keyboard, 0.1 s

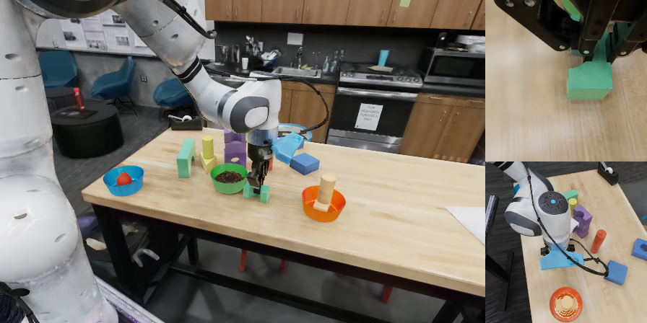R 56 476 654, 0 100 0, 41 0 91, 15. Camera 505, 1 50 86, 100 -2 0

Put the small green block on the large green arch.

> r10 x15
